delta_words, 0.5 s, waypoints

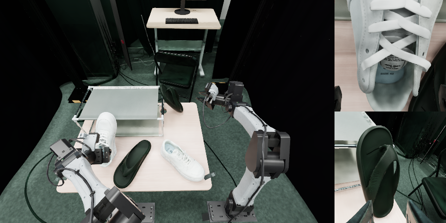R 177 560 560, -80 26 54, 45 -33 83, 34. L -328 659 281, 1 80 60, 100 -4 3, 97. Camera 816, 0 78 63, 100 0 0

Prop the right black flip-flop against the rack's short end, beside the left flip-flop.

R left 61 down 15 near 63 tipaway 8 ccw 12 tipright 11 close 1 L left 2 up 36 near 11 tipaway 2 ccw 1 tipleft 1 open 1
